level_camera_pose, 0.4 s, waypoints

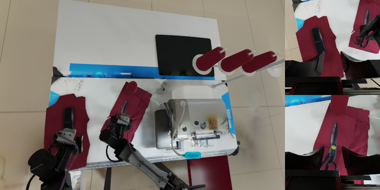R 42 829 35, 16 45 88, 98 0 -18, 62. L -182 728 -63, 13 63 76, 99 -1 -17, 56. Camera 852, 20 96 20, 98 -20 0
R510707259516545588598500482062 L454682234513563576599499483056

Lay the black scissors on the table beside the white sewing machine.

R511710258516547587599498483000 L454682234513564576599499484056
